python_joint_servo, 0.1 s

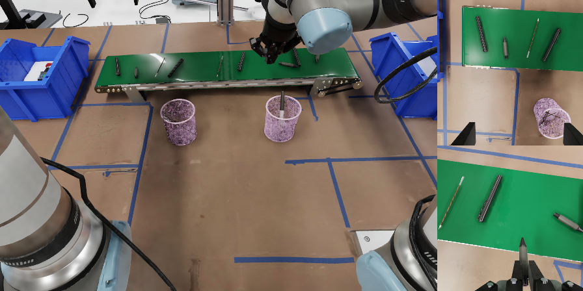R joints 105 -80 116 -150 -94 5, 537 -110 157, 37 4 -93, 16 -99 3, 10. L joints -89 -93 -91 -86 90 -2, 520 250 316, 0 0 -100, 6 -100 0, 89. Camera -123 23 614, 63 1 -78, -1 -100 -3
right.servo_j([1.836, -1.393, 2.029, -2.611, -1.635, 0.081])
right.gripper.move(0.010)
left.servo_j([-1.552, -1.621, -1.589, -1.494, 1.572, -0.040])
left.gripper.move(0.089)

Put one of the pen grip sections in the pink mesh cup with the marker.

right.servo_j([1.828, -1.433, 1.992, -2.451, -1.608, 0.052])
right.gripper.move(0.000)
